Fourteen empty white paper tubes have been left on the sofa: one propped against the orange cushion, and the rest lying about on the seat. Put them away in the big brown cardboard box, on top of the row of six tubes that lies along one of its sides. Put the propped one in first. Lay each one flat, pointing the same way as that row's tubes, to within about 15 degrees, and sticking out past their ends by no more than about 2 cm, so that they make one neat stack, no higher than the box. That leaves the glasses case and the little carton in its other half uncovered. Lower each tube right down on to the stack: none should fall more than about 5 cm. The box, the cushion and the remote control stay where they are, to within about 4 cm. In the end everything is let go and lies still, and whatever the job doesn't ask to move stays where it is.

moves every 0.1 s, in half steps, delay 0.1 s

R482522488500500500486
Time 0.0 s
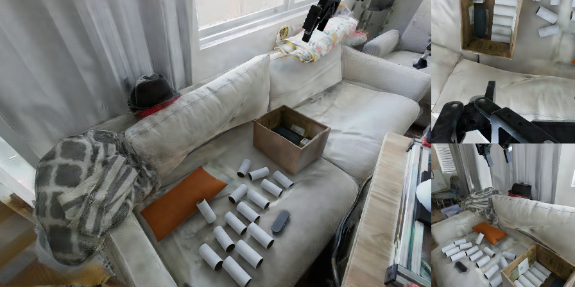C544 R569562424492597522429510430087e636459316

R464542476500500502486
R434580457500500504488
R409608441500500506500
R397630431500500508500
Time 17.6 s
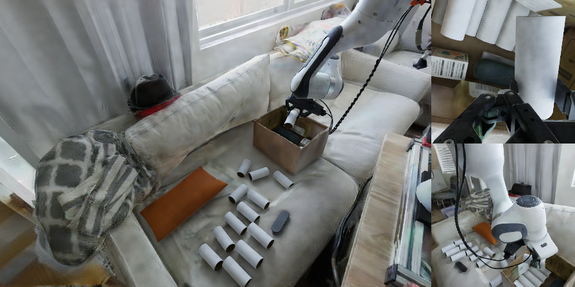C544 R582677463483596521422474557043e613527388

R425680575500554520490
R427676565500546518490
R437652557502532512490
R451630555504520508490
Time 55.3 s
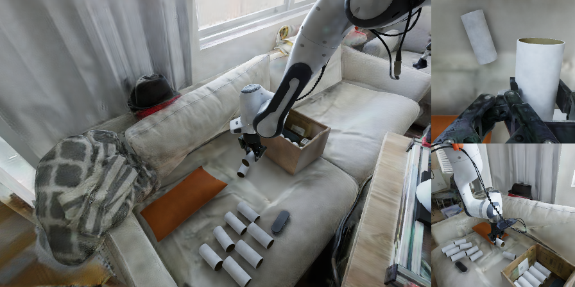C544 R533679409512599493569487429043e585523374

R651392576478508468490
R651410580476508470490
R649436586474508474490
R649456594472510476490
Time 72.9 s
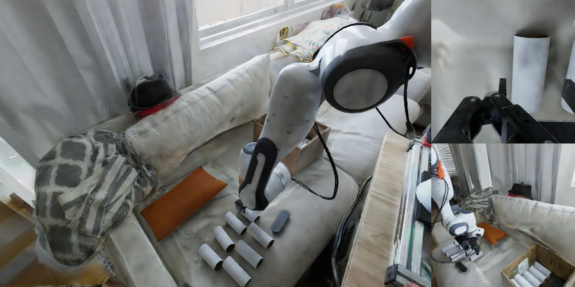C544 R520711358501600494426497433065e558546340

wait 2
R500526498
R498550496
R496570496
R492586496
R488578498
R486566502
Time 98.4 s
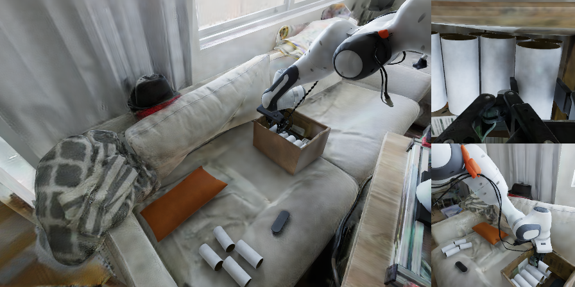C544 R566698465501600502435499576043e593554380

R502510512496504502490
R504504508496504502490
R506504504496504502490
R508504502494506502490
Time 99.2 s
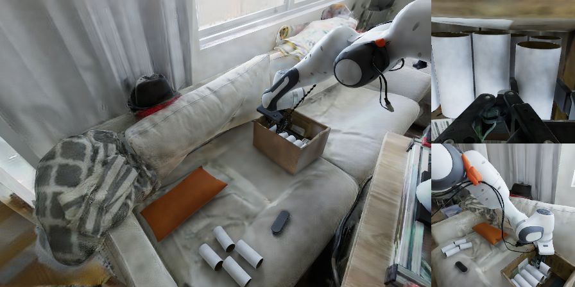C544 R567699467500600501437499578043e595558380

R496500498
R496498498
R496498498
hold
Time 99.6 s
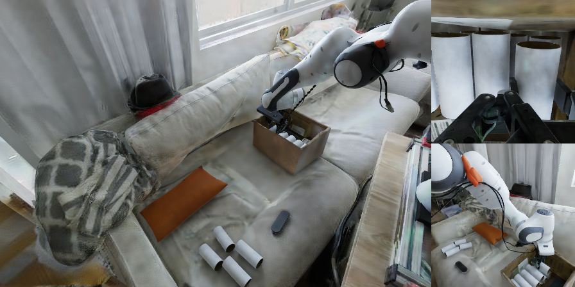C544 R566699467499600501437499578043e595558380

hold
hold
hold
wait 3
R502498498500500500514
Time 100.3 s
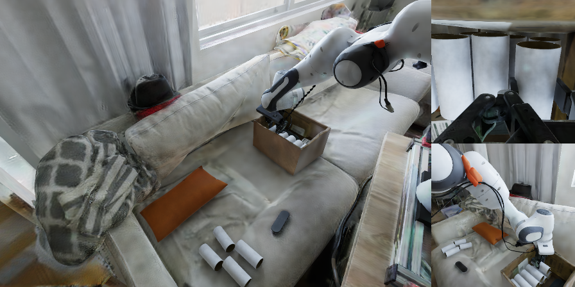C544 R566699467499600501437499578043e595558380

R502498498500500500510
R502476498500500500510
R500454496
R492406480498496500500
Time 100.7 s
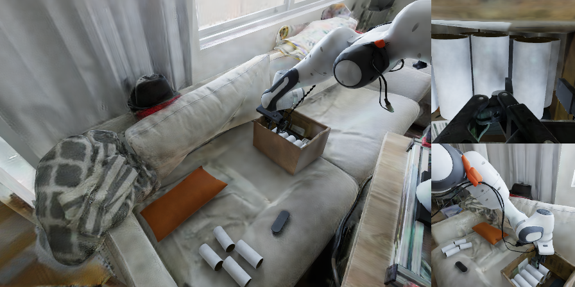C544 R566698467499600501437499578053e594555380

R484366462498490500500
R463350420496482500500
R447348381494474500500
R432376337492466500512
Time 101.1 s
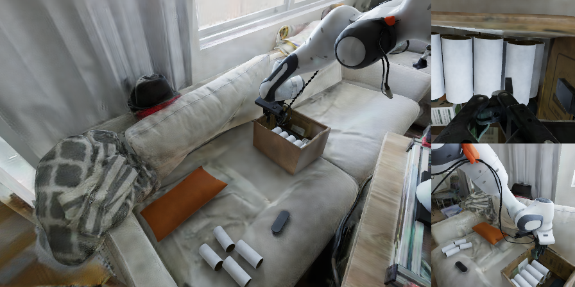C544 R560681464498600500431499573053e590540379

R426402311492460500512
R424432299492454500510
R426452299494450500500
R428466305494446500500
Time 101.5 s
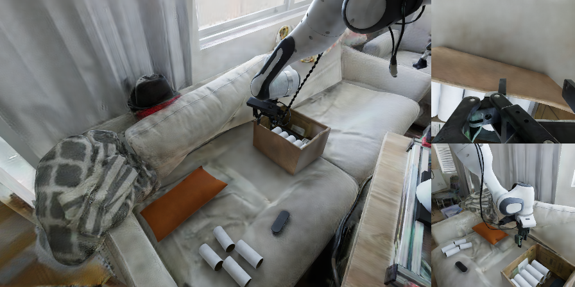C544 R541671433497600493416501554066e581520370

R428474315496444500500
R428482323496442500500
R424486329496440500500
R422494333496438500500
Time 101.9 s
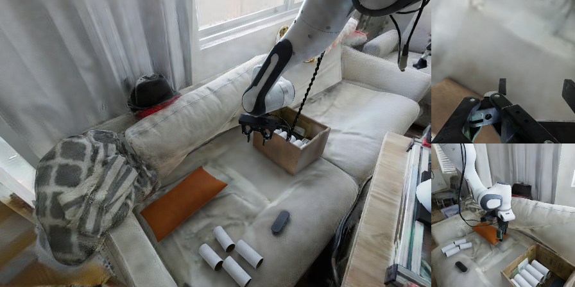C544 R527670405500599487404503527066e575514361

R418500335496438502500
R418510339496438502500
R416518341496440502500
R418534347496442502500
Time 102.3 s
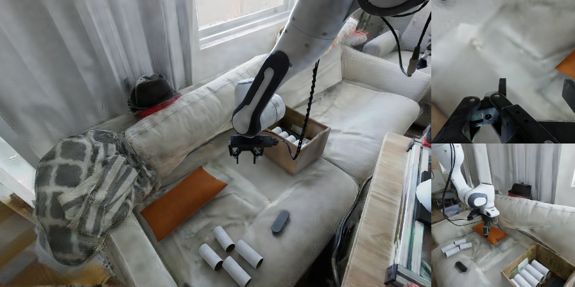C544 R515672381503599484400502499066e569514353

R418548347496442502500
R416568353496444500500
R413584359496446500500
R417606367496452500500
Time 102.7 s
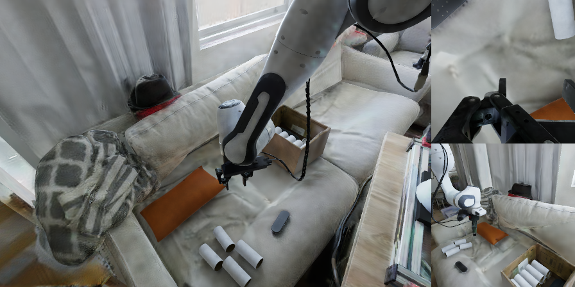C544 R502679352508598481405501468066e562522343

R419622373496456500500
R431634393496462500500
R441640411498468500500
R455628444498478502500
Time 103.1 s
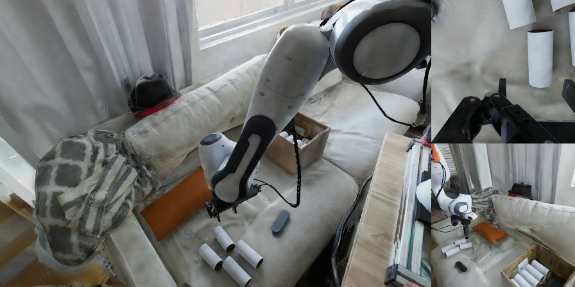C544 R495694334512597480412501452066e557536336

R466612470500484502500
R474576496502492502500
R478542508
R480518512
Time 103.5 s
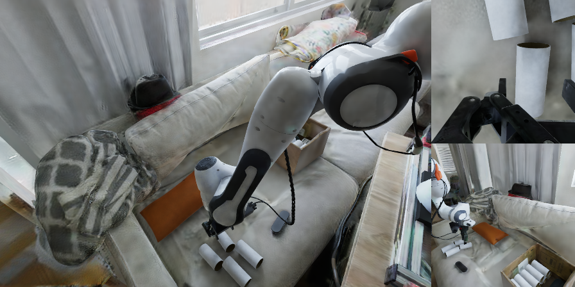C544 R492707329513597479415500448066e556550332

R482506510
R486502508
R492504508
R496506506
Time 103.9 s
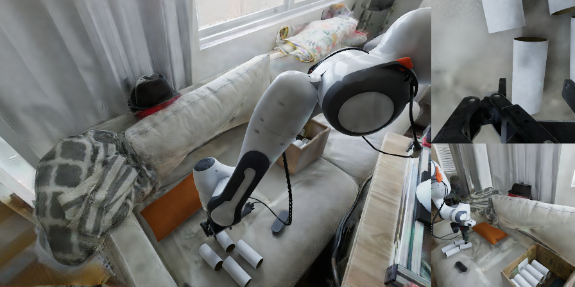C544 R491707330512597480415500447066e556552332

R500508504
R500506502
hold
hold
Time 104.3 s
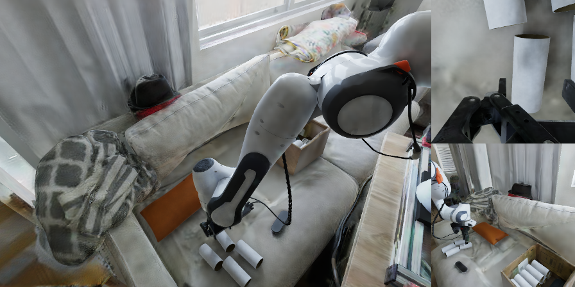C544 R491708330513597481416500446066e556553332

hold
hold
hold
hold
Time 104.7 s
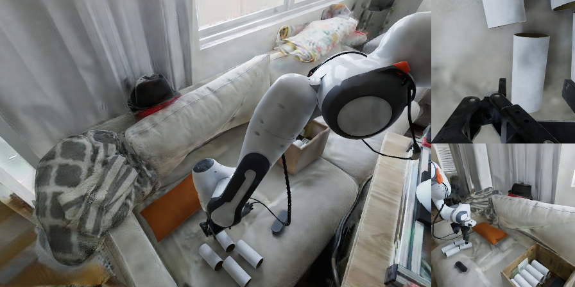C544 R490708330513597481415500447066e556555332

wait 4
R504522494
R504546488
R504564486
R502576484
R498566486
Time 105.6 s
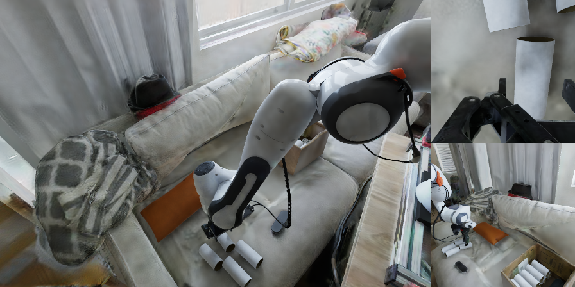C544 R493715329514597480415501447066e557559331

R492550488
R488530492500500502460
R486516496500500502460
R486508498500500502460
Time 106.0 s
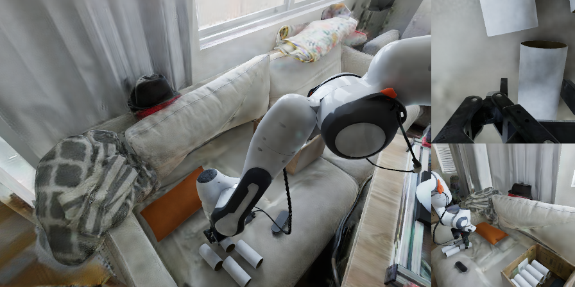C544 R493719328513597480415501447048e558565330

R490506498500500502460
R494476500500498502460
R498448502500498502460
R504400520502504500460
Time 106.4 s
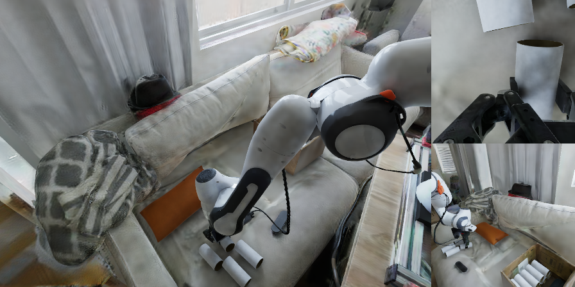C544 R491718328513597480415500447043e558562331

R514358536502508498490
R543334568504518496490
R571324593506526494490
R605334615508534492490
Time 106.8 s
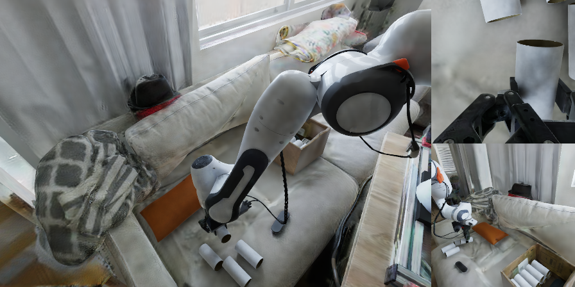C544 R490701336512597481412501452043e557547335

R627348621508538492490
R643362619508544490490
R649372614508548490490e550334529
R653382610508550490490
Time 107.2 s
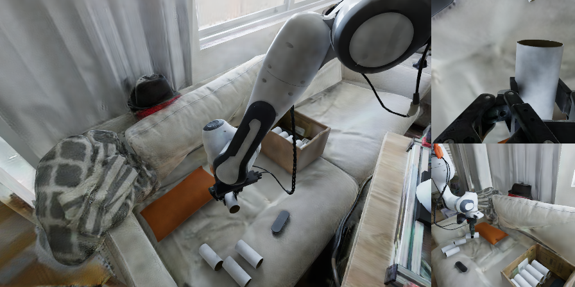C544 R507681360514597482404509474043e562523344

R651390610510552492490
R649398608510554492490
R649406610510556490490
R649416612510558490490
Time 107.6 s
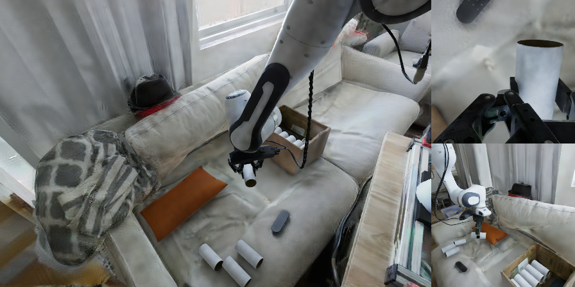C544 R525670377515597483401515497043e568510349

R649422612510558490490
R649434610508558490490
R647440609506558490490
R645452611504558490490
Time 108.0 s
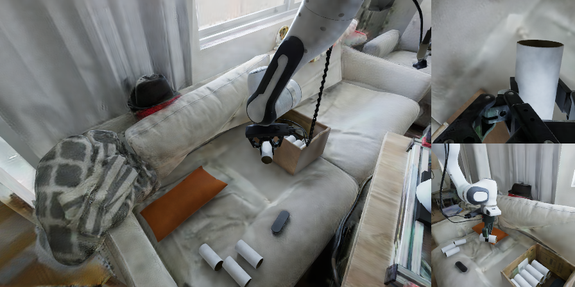C544 R549661400517597484407521530043e577503355

R643462611502556490490
R639478613502554490490
R633490617502552490490
R619516617502548492490
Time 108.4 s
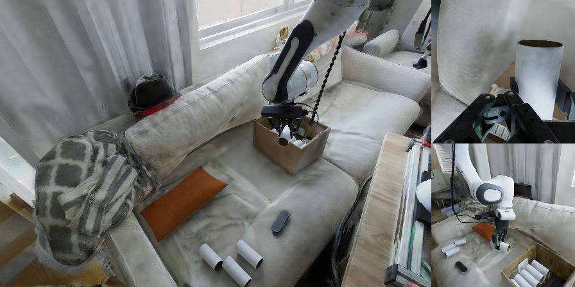C544 R569658416519596481418526551043e582502362

R609544617502544492490
R589586597502538492490
R571618579502534492490
R545644550502528494490
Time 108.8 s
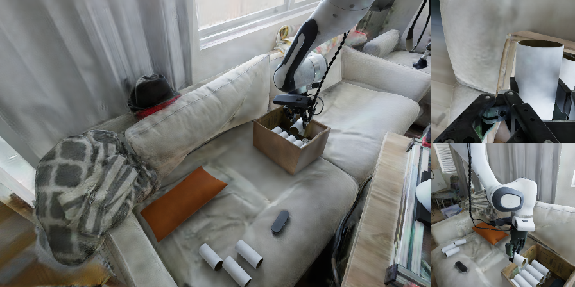C544 R588667432520595478433530568043e587514371

R526658530502526494490
R510646514502518498490
R502630508502510500490
R498598510504506504490
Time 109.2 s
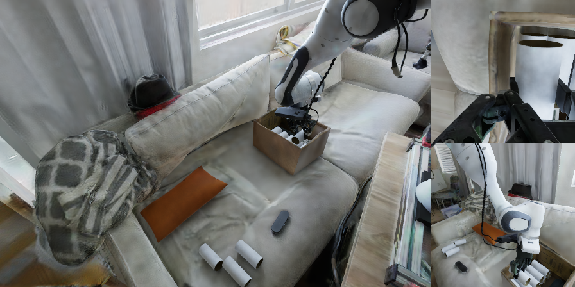C544 R592687432522594475439533572043e587529376

R496570512506504504490
R494540516506504506490
R492520518506504506490
R492508516504504506490
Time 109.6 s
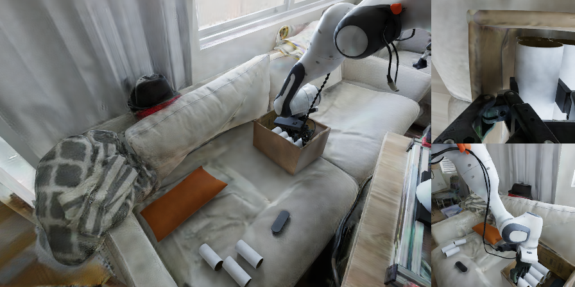C544 R592694432522594475439533572043e587537377

R494504516504504506490
R496504512504504506490
R496504508504504506490
R498504506502502504490
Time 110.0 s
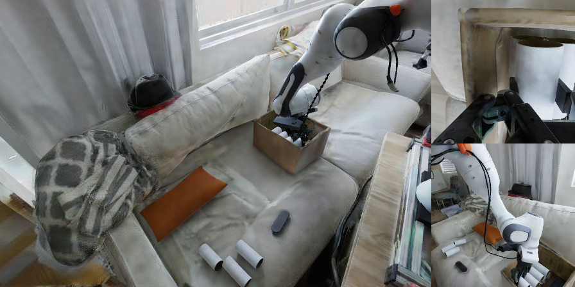C544 R591694433521595476440532574043e587537378

R498504504
hold
hold
hold
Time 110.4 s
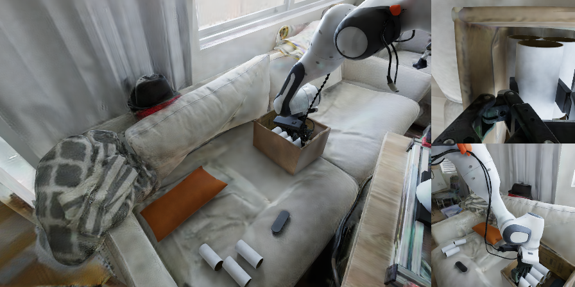C544 R591694433519595476441531574043e588537378

hold
hold
hold
R502498500500500500514
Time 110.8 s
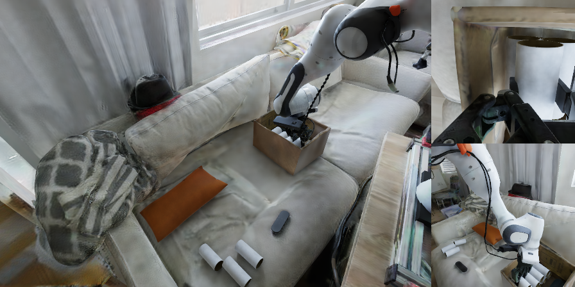C544 R591694433519595476440531574043e588538378

R502498500500500500510
R498478502500500500510
R494458504
R480416498500496502500
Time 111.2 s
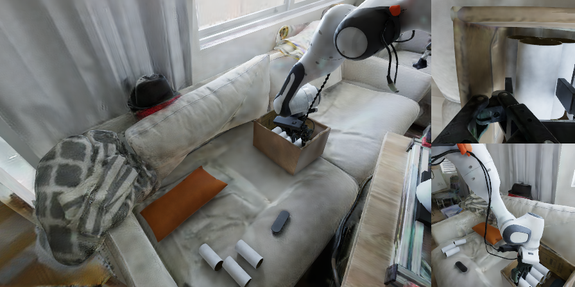C544 R590694434519595477440530574053e587536378

R468376488500492502500
R449352449498482502500
R435344409498474502500
R425362363496462504512
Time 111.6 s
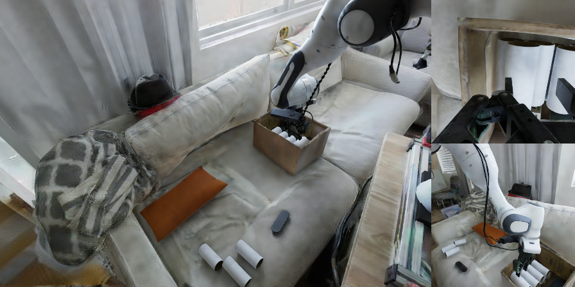C544 R582680435516596479434526570053e585525374

R422384335498454504512
R424414317498448506510
R428434309498444508500
R430452311498440510500
